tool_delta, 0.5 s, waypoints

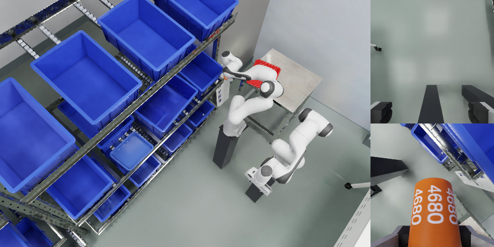R 380 1848 1524, 25 97 3, -7 -2 100, 43. L 469 1812 531, -2 100 -1, -66 0 75, 78. Camera 2126, -1 87 49, 100 1 0

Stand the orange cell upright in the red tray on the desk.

R349582601497472488457
